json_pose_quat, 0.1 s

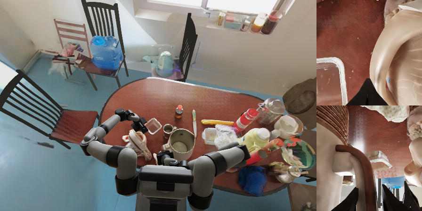R 222 11 149, 64 20 -74, -28 96 2, 24. L 368 157 120, -33 -31 -89, -62 78 -5, 0. Camera -95 16 1287, 51 3 -86, 6 -100 -1
{"right": {"position": [0.222, 0.011, 0.149], "rotation": [0.355, -0.129, 0.924, 0.060], "gripper": 0.024}, "left": {"position": [0.368, 0.157, 0.120], "rotation": [0.210, 0.317, -0.920, 0.097], "gripper": 0.000}}

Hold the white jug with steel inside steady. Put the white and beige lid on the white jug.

{"right": {"gripper": 0.019}, "left": {"position": [0.363, 0.157, 0.119], "rotation": [0.214, 0.317, -0.919, 0.096]}}
